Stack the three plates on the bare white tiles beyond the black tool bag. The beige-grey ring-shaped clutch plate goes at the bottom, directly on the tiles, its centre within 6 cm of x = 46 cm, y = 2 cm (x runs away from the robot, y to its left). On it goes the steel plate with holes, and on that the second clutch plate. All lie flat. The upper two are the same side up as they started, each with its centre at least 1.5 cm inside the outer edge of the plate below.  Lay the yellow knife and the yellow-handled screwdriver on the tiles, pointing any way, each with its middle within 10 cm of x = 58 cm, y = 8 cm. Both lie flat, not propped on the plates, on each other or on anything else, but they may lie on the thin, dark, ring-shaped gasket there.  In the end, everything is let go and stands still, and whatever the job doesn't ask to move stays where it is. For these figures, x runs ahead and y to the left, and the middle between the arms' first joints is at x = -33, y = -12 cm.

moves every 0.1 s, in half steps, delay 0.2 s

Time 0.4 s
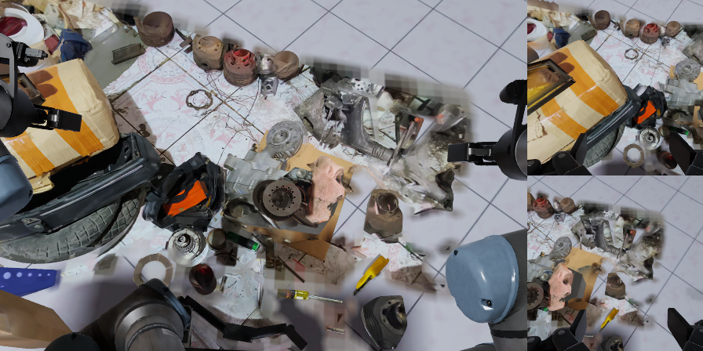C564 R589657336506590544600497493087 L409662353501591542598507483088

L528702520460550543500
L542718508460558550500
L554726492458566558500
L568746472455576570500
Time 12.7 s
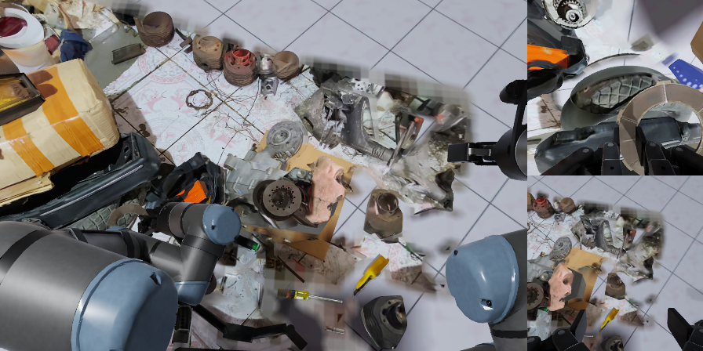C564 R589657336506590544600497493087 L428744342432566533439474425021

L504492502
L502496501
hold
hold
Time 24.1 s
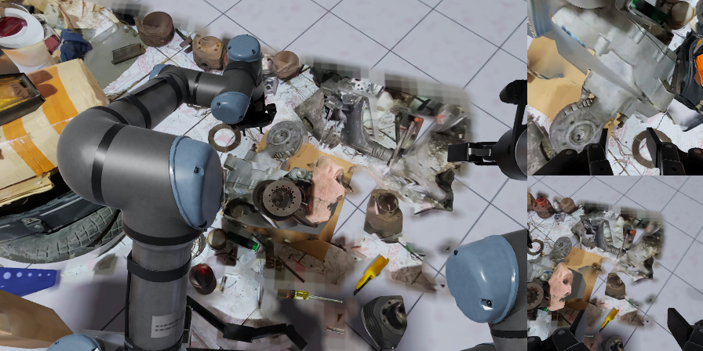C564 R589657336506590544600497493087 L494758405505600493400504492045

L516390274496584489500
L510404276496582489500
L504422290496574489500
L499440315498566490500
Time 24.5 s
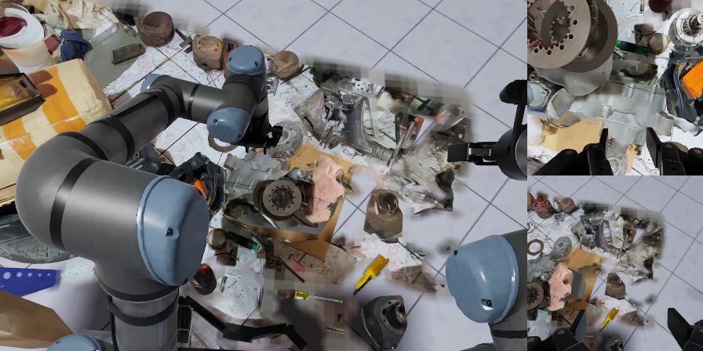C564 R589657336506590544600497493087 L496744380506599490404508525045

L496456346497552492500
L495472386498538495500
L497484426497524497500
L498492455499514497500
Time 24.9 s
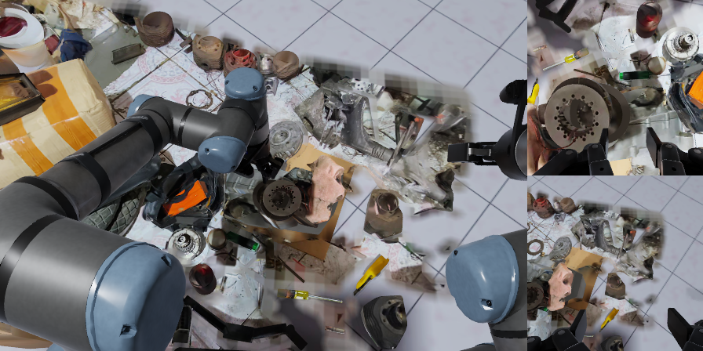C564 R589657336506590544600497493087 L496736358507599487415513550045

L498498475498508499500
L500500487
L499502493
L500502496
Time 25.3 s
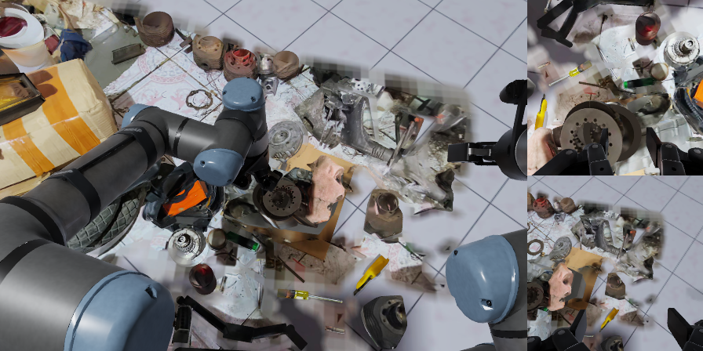C564 R589657336506590544600497493087 L496735355507599486417513554045

L500502496
hold
hold
hold
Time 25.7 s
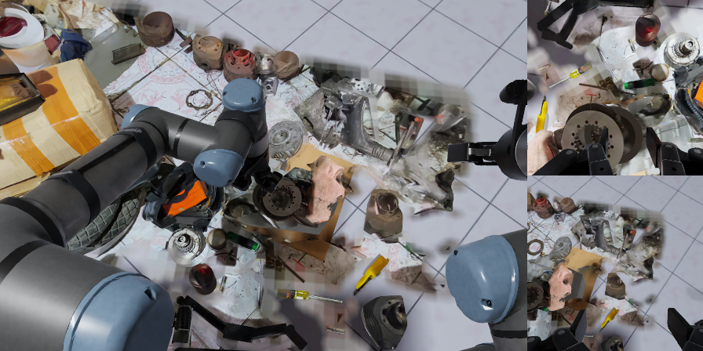C564 R589657336506590544600497493087 L496736354507599486417513555045

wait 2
L522506490506516501500
L571516460518554504500
L617524428530590507500
L629524416532600506500
L602518430526580505500
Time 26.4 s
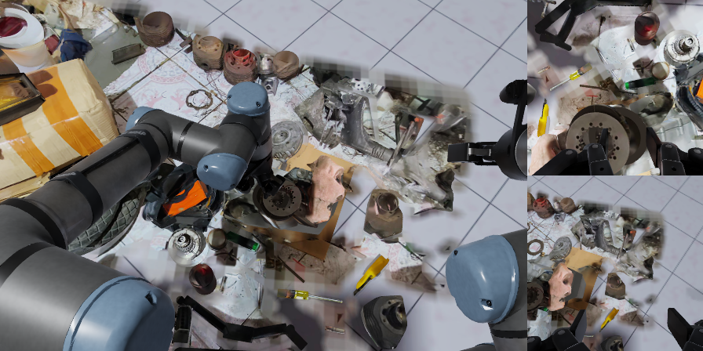C564 R589657336506590544600497493087 L501737351504599489424510565045

L568512452518554504500
L537506473510530502500
L519504487505514502500
L509502495502506501500
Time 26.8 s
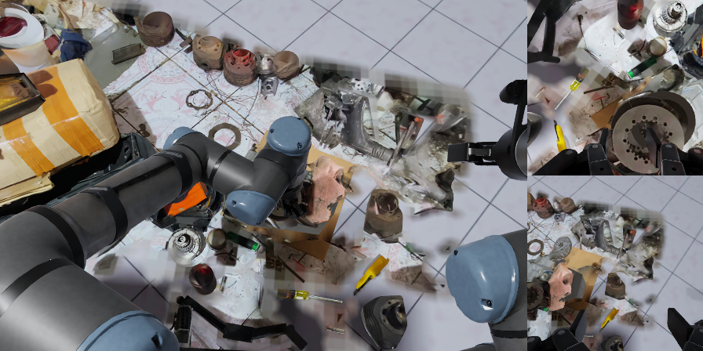C564 R589657336506590544600497493087 L513739343500600499449501586045

L503502499
hold
hold
hold
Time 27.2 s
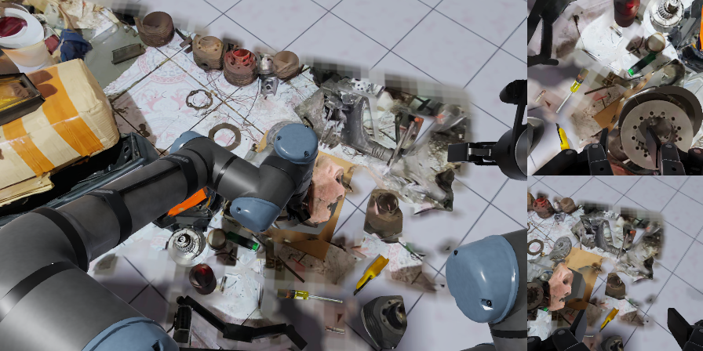C564 R589657336506590544600497493087 L514739342500600500451500587045

hold
L503504503
L506508507
L509512509
L511512509
L511512509
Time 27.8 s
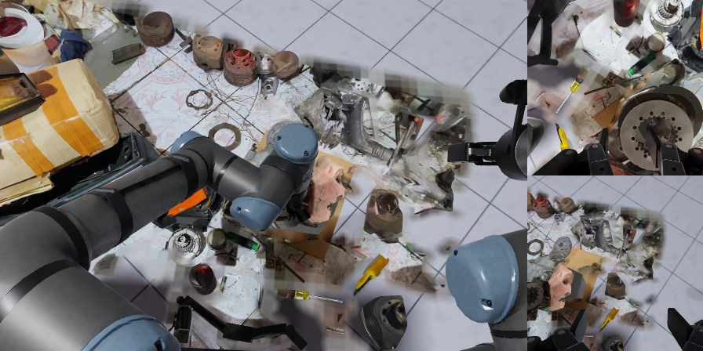C564 R589657336506590544600497493087 L514740343500600500451500587045

L511512509
L510512507
L510510507
L508510506
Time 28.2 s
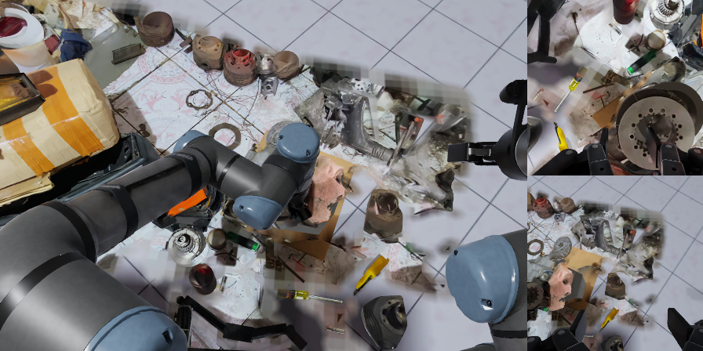C564 R589657336506590544600497493087 L515742344500600500451500587045

L509508504
L507508503
L505506502
L504506502
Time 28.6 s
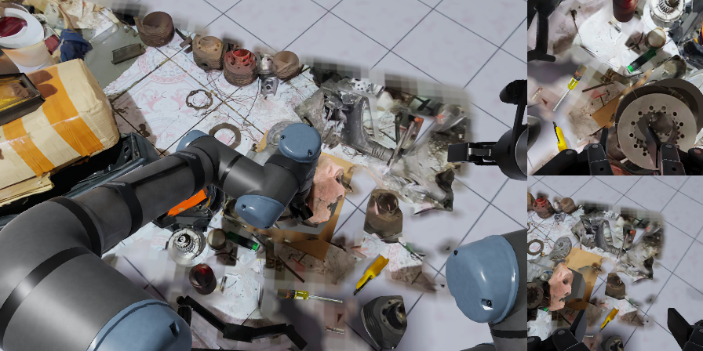C564 R589657336506590544600497493087 L516743345500600500451500587045

L504506502
L504508502
L502508501
L503508499
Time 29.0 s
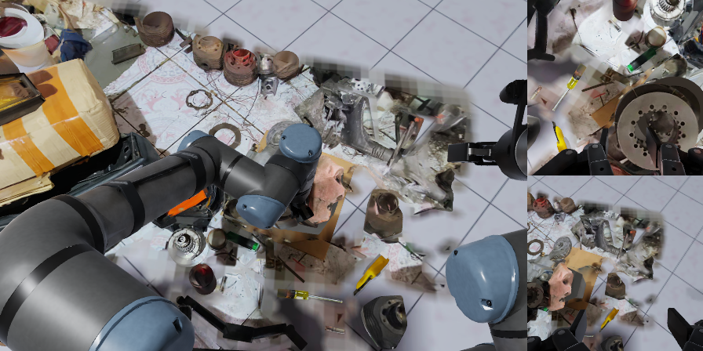C564 R589657336506590544600497493087 L516743345500600500451500587045

L503508499
L503508499
L503508499
L503508499
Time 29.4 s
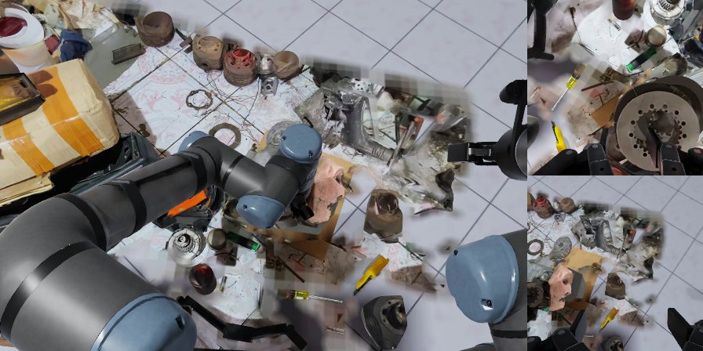C564 R589657336506590544600497493087 L516744345500600500451500587045

L501508498
L501506498
L501504498
hold
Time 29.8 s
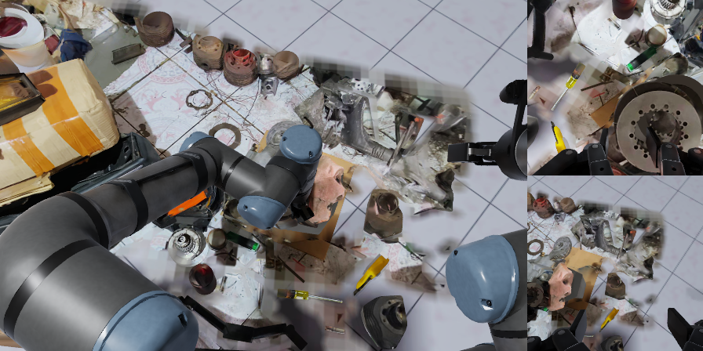C564 R589657336506590544600497493087 L516745346500600500451500587045

hold
hold
L501500498500500500460
L501500498500500500460
L500500500500500500460
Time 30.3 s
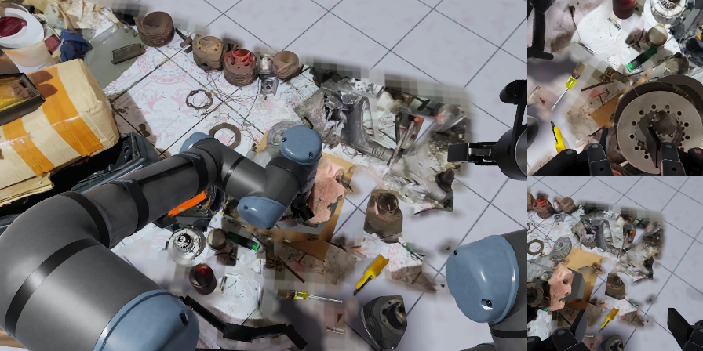C564 R589657336506590544600497493087 L517746345500600500451500587045

hold
L500500500500500500468
L500500500500500500477
L500500500500500500477
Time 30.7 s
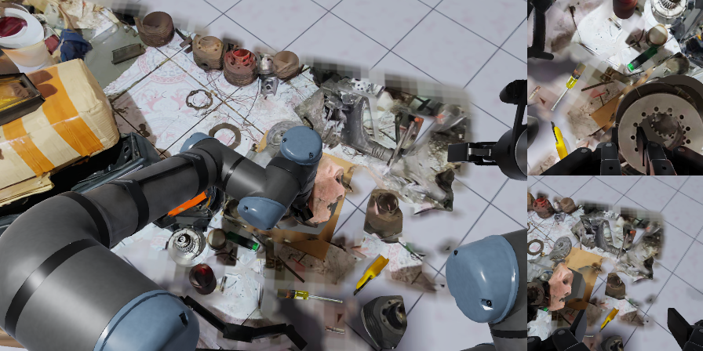C564 R589657336506590544600497493087 L517746345500600500451500587023

L500500500500500500478
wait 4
L496494494
L492488488
L488486477
L486486469
L483488461
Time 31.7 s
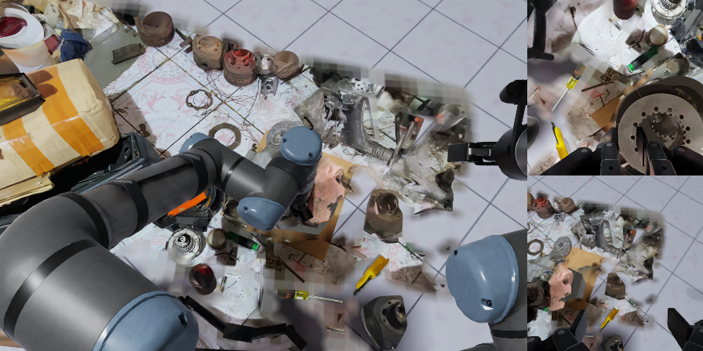C564 R589657336506590544600497493087 L516745344500600500451500587023

L482492459
L486494467
L488486473
L490478478
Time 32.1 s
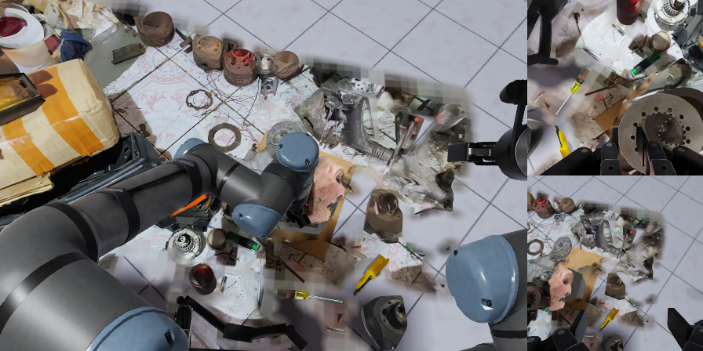C564 R589657336506590544600497493087 L514744340500600500451500587023

L493466486
L496460489
L498454495
L499450497
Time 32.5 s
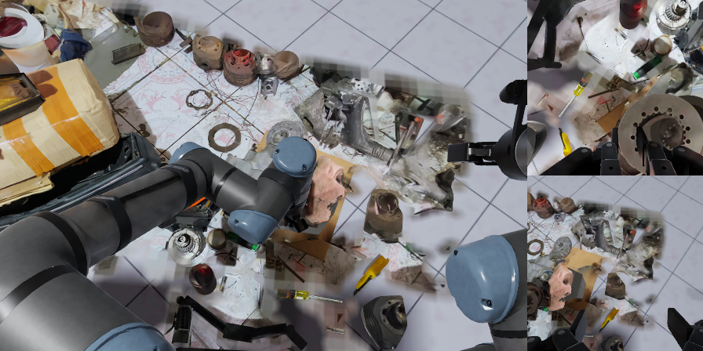C564 R589657336506590544600497493087 L513741337500600500451500587023

L500448500
L500448500
L502460501
L502470501
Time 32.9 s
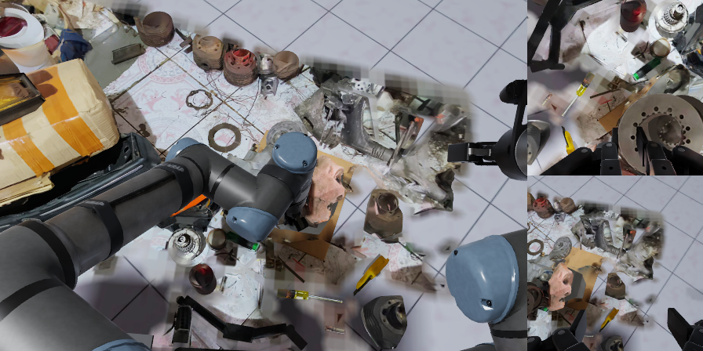C564 R589657336506590544600497493087 L513736337500600500451500587023

L502482501
L501488503
L501492503
L501494503
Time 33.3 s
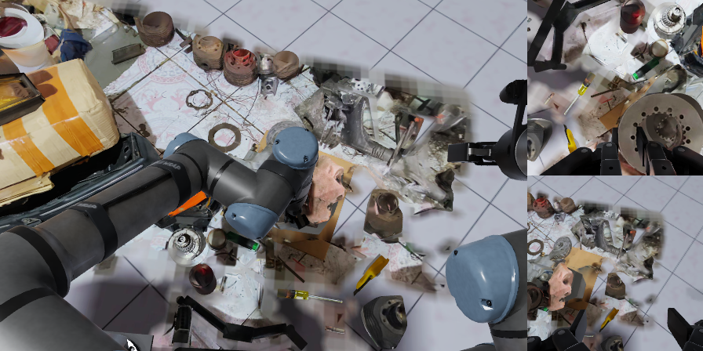C564 R589657336506590544600497493087 L513733337500600500451500587023

L501496503
hold
hold
hold
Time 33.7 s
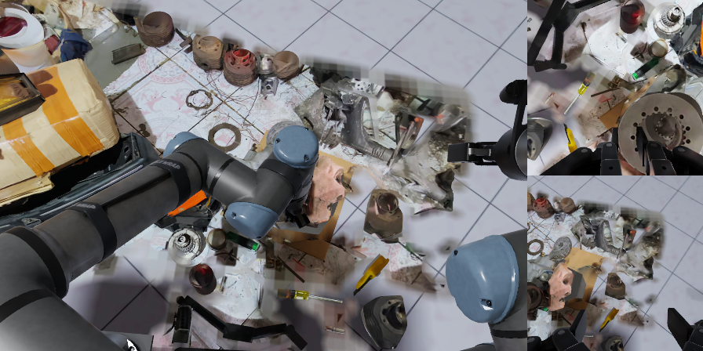C564 R589657336506590544600497493087 L513732337500600500451500587023

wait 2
L488500521501492498490
L461496575501472494490
L420488641501446487490
L376482698504422482490
L391486670503432484490
L374484673505430485490
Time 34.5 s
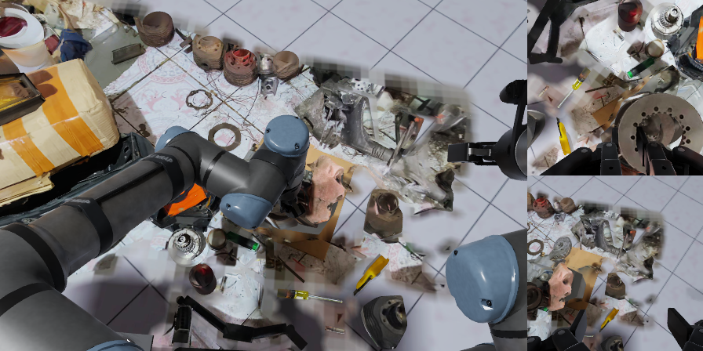C564 R589657336506590544600497493087 L507731348503600501439501580023

L388488640504442486490
L417492600502458490490
L444496565502474495490
L469498534502486496490
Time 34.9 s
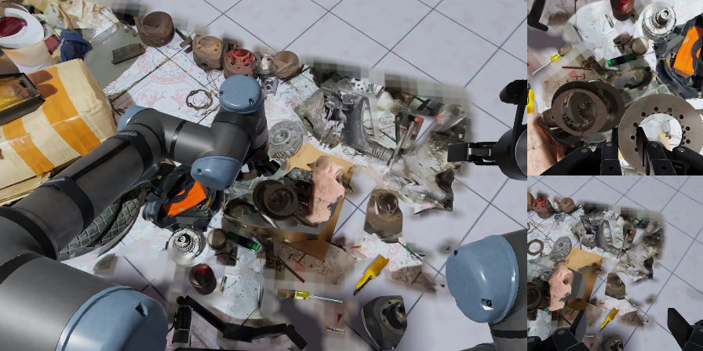C564 R589657336506590544600497493087 L492729369509599504419505559023

L485500518501492498490
L494500508
L497502503
hold
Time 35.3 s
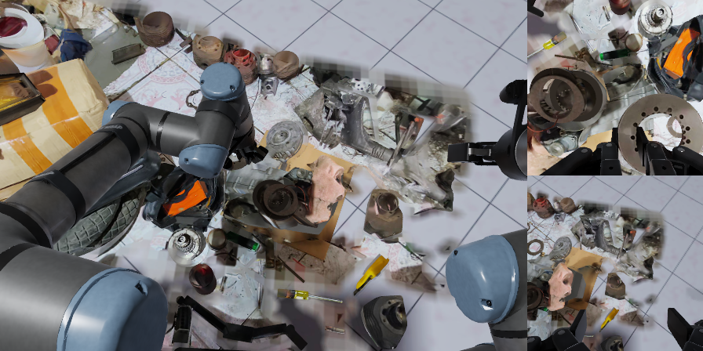C564 R589657336506590544600497493087 L489729372510599505417506555023

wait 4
L501502503
L502508521498492499490
L503516546497482501490
L502528578496468500490
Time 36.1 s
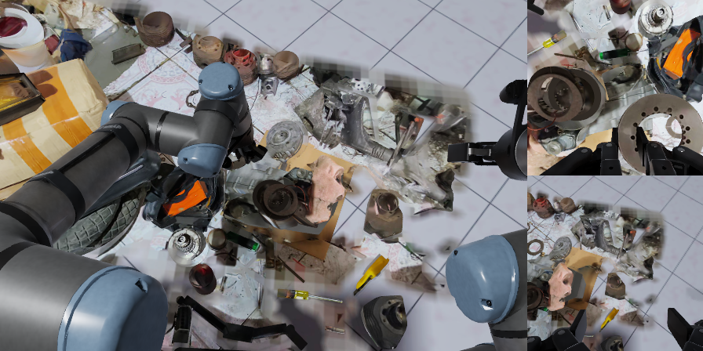C564 R589657336506590544600497493087 L489729372510599505416506554023

L499544612495454502490
L497562642495442502490
L492582666493430501490
L488604684492420503490
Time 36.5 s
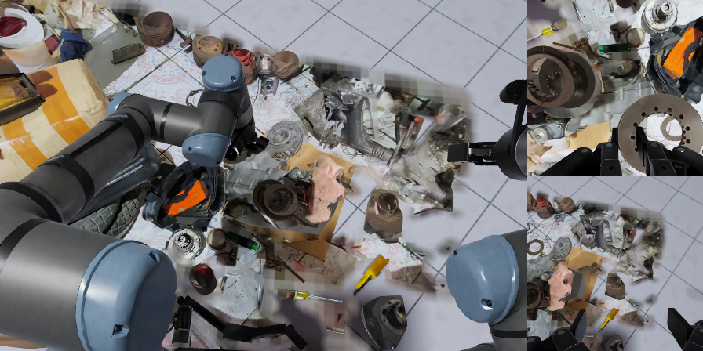C564 R589657336506590544600497493087 L489734384509599504408507538023

L483628697492412503490
L476652702492406503490
L469672702492402503490
L474638653494424504490
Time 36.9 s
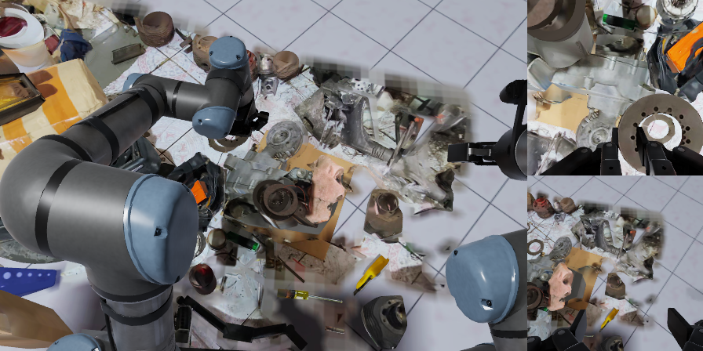C564 R589657336506590544600497493087 L488746404507600504401506509023

L470652647494422504490
L465666640494420504490
L457688641494414504490
L451704636494410504490
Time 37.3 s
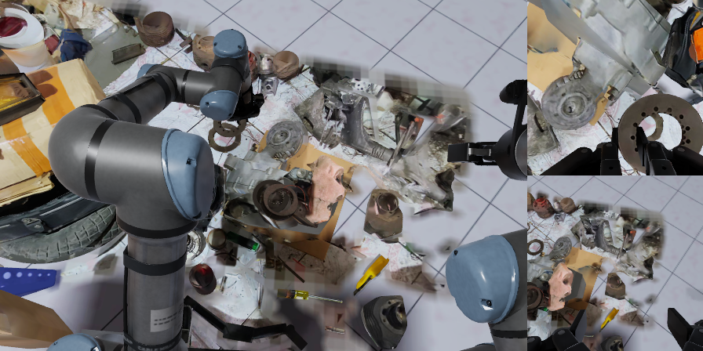C564 R589657336506590544600497493087 L485765424504600503404505474023

L448710623494412504490
L447706606496416505490
L449692587496424505490
L453670569498434504490
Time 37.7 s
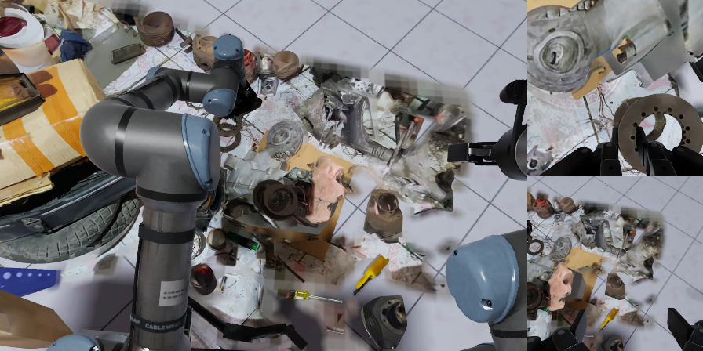C564 R589657336506590544600497493087 L479790440502600501420502440023

L461638552498448504490
L471602535499462502490
L481564522499476502490
L489536515500486500490
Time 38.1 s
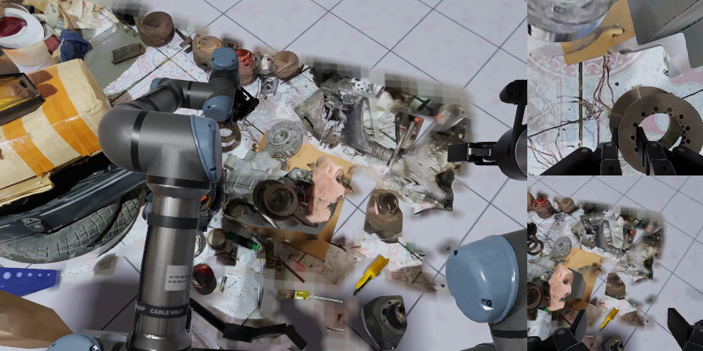C564 R589657336506590544600497493087 L474810448500600500439500421023

L494518508500492500490
L496508505
L498502504
hold
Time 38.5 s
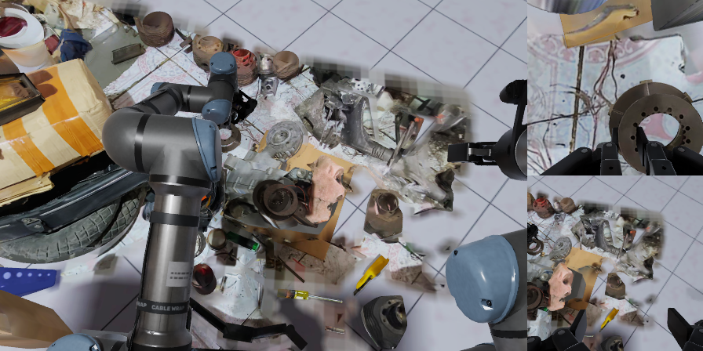C564 R589657336506590544600497493087 L473814449500600500443500418023

hold
hold
hold
hold
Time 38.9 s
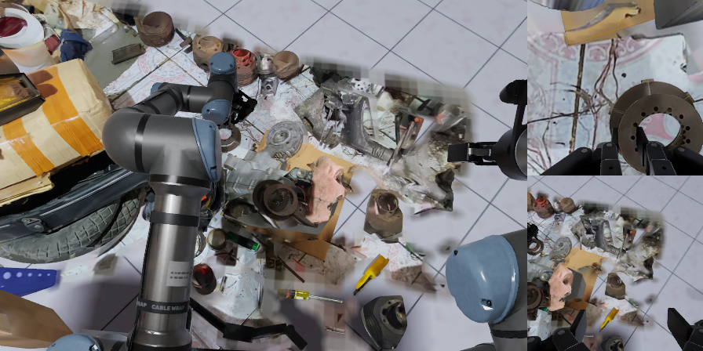C564 R589657336506590544600497493087 L473814449500600500443500418023

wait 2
L498510499
L498518499
L500520500
L500524500
L500524500
L500520500
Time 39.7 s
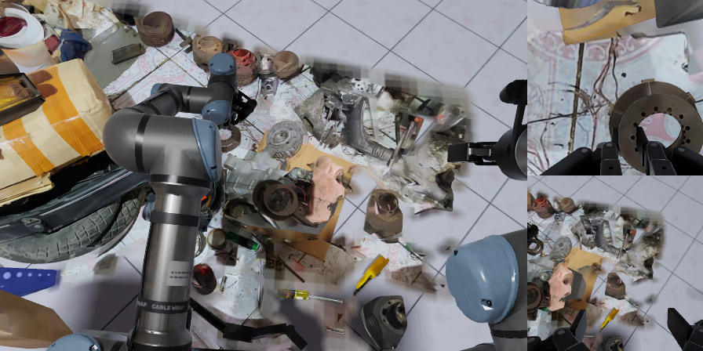C564 R589657336506590544600497493087 L472816449500600500443500418023

L500520500
L499518502
L499514502
L501510503
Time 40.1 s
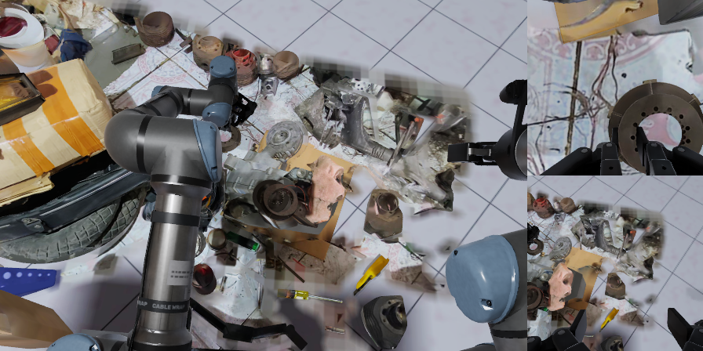C564 R589657336506590544600497493087 L472818449500600500443500418023

L501506503500500500522
L502504501500500500522
L500502500500500500522
L500502500500500500522
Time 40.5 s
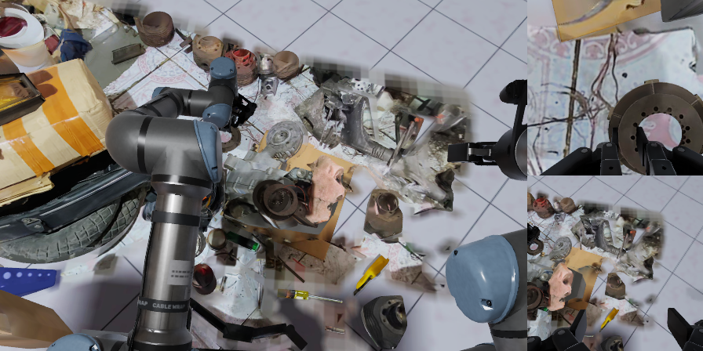C564 R589657336506590544600497493087 L472819449500600500443500418025

L500500500500500500518
hold
hold
hold
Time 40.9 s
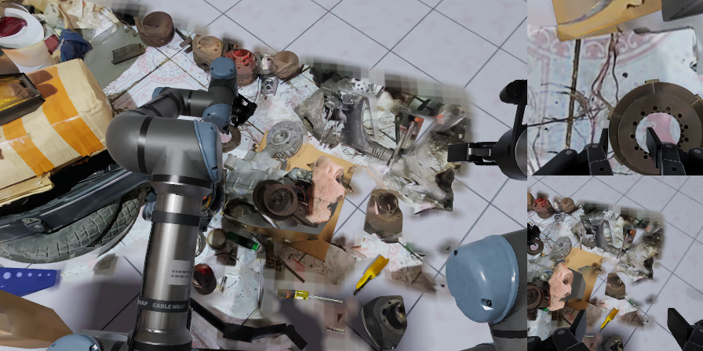C564 R589657336506590544600497493087 L472819449500600500443500418045

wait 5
L500492500
L500484500
L500476500
L500468500
L500464500
L500462500
L500470500
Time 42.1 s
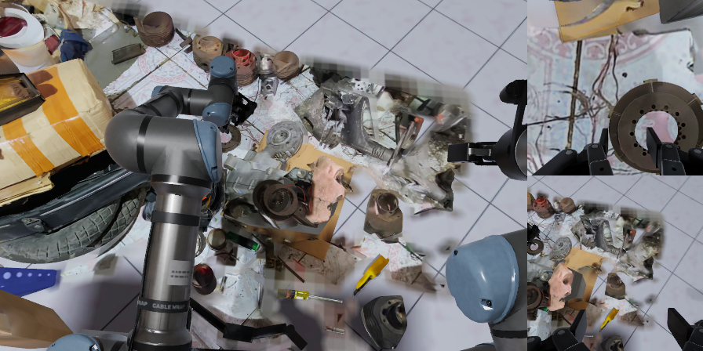C564 R589657336506590544600497493087 L472817449500600500443500418045

L500478500
L500486500
L500492500
L500496500
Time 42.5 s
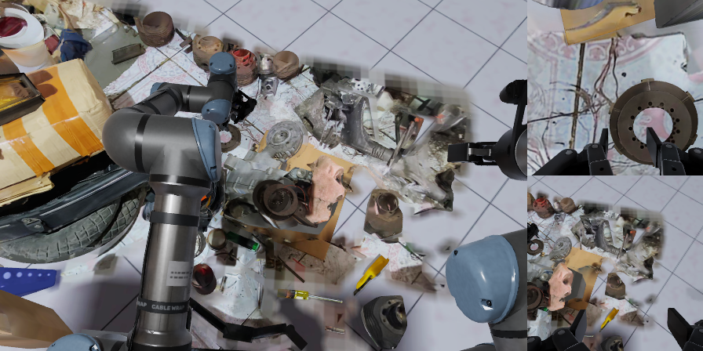C564 R589657336506590544600497493087 L472813449500600500443500418045

hold
hold
hold
hold
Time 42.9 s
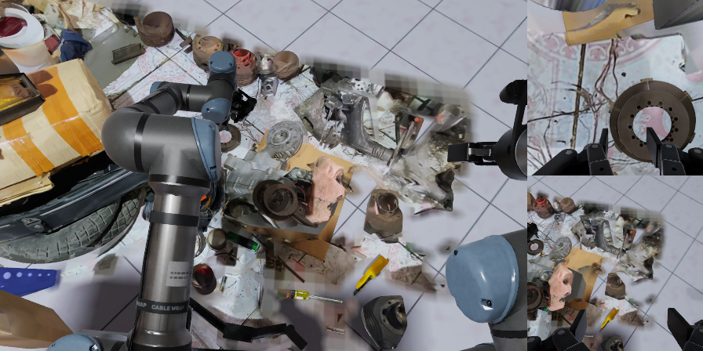C564 R589657336506590544600497493087 L473813449500600500443500418045

L506492496
L521460483500496500500
L544414461500490500500
L569360431501482498500
L593310393501476498500
L578340406501478498500
L587312373501474498500
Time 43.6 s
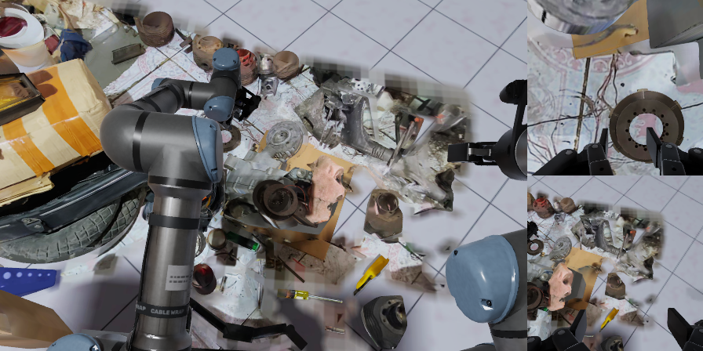C564 R589657336506590544600497493087 L480798442501600500448500414045

L593292336500470496500
L573332360499476497500
L579312318500470496500
L556364358499478497500
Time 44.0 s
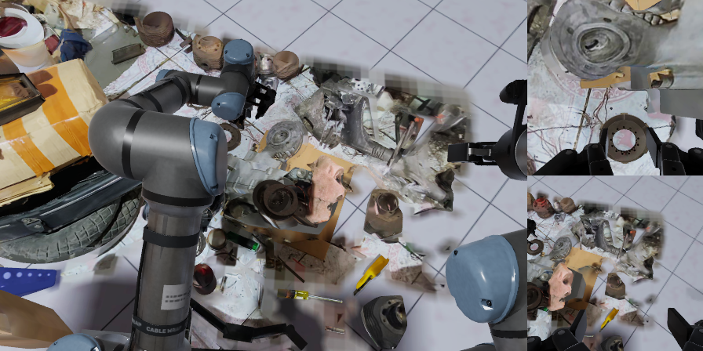C564 R589657336506590544600497493087 L489778428502600500457501410045

L558344315499474497500
L555334274499470497500
L542368308499474497500
L536366277499470497500
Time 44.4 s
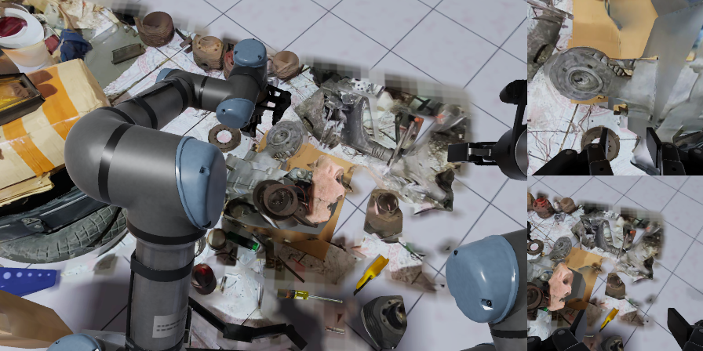C564 R589657336506590544600497493087 L497759408503600500467501406045

L524378260499470497500
L516408307499476497500
L507416297499476497500
L501430305499476497500
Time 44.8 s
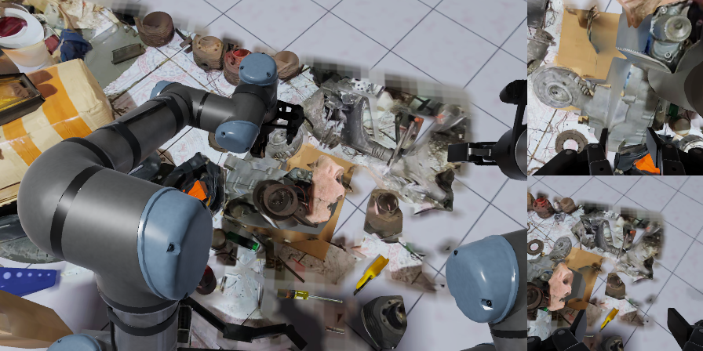C564 R589657336506590544600497493087 L501741378504600500480501402045

L496442318499478497500
L495458353499482497500
L496474399498488499500
L496486441498494499500
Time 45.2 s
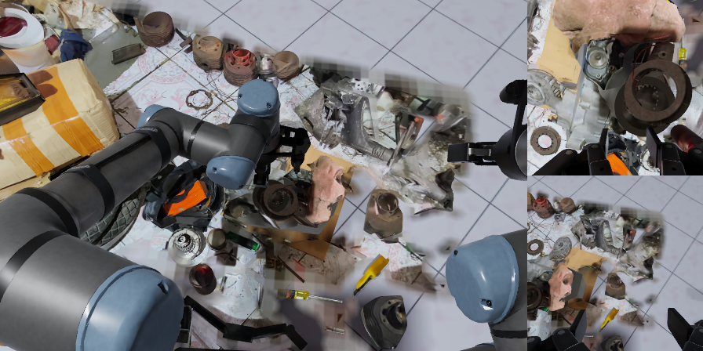C564 R589657336506590544600497493087 L501734357505600501489501401045

L497494468
L499498484
L499500493
hold
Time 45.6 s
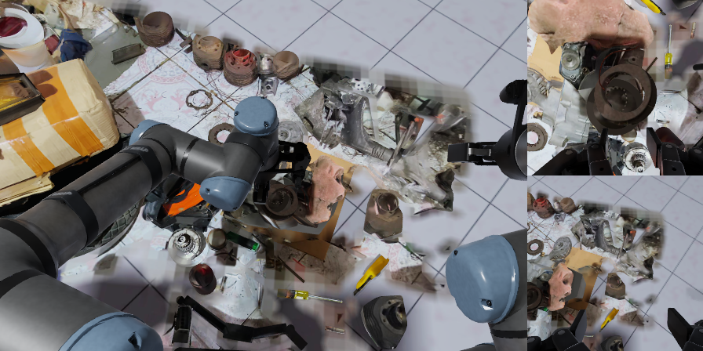C564 R589657336506590544600497493087 L500732352505600500491501400045

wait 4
L519516482500498504500
L553546447500498509500
L568560428500498513500
L560554435499498511500
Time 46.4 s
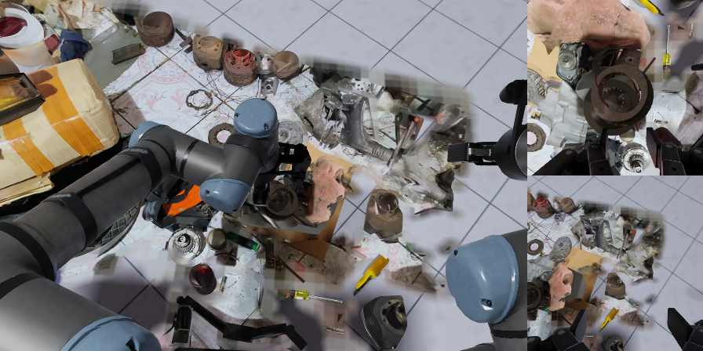C564 R589657336506590544600497493087 L503734349504600500491500400045

L543538454501500507500
L523522473
L512512488
L504506495
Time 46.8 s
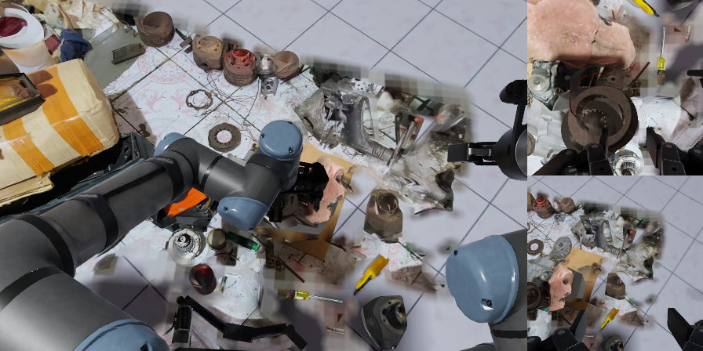C564 R589657336506590544600497493087 L509739343500600500491500400045

L501504498
hold
hold
hold
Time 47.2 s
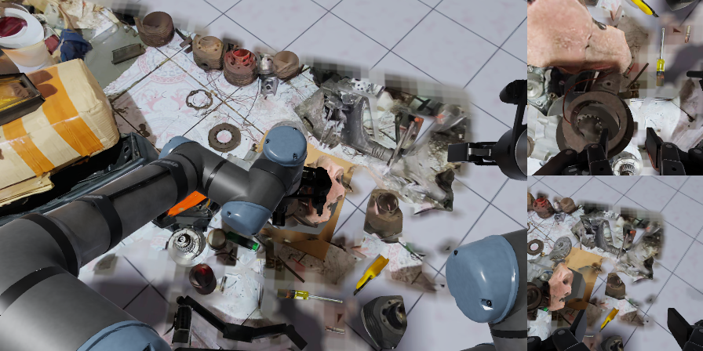C564 R589657336506590544600497493087 L509740342500600500491500400045

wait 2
L500510500
L500520500
L500528500
L500536500
L500538500
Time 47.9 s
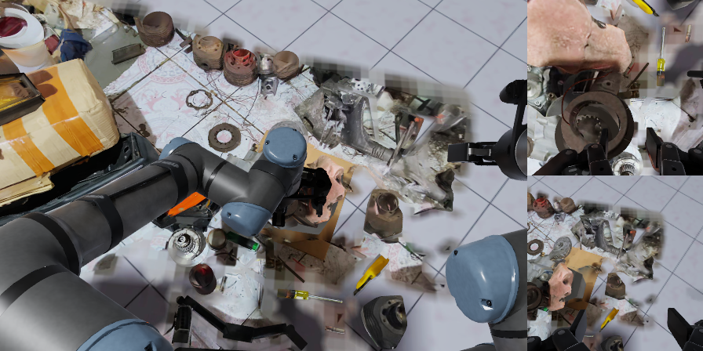C564 R589657336506590544600497493087 L509741342500600500491500400045

L500540500
L500530500
L500522500
L500512500500500500460
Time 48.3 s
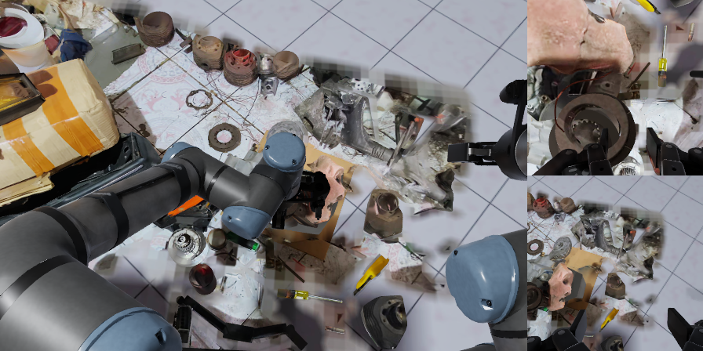C564 R589657336506590544600497493087 L509746342500600500491500400045

L500506500500500500460
L502502501500500500460
hold
L500500500500500500468
